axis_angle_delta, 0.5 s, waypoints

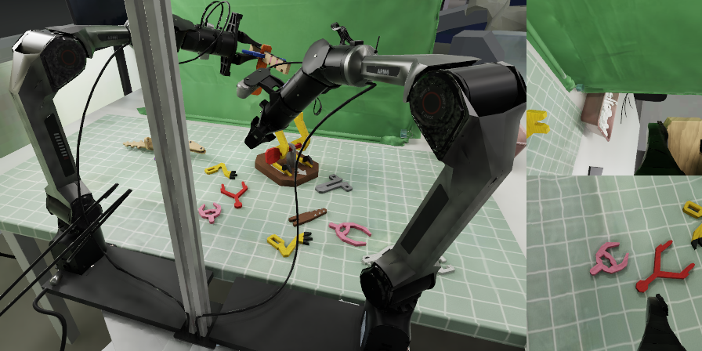R 220 -3 220, 17 62 -77, 98 -16 9, 36. L 463 81 341, 79 -56 -27, 18 -21 96, 24. Camera -390 -207 531, 81 25 -54, 29 -96 0

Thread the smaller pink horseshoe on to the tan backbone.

right position: -0.9 1.9 -6.2; rotation: -0.50 -0.50 0.71 37.9; gripper: 3.6
left gripper: 0.0
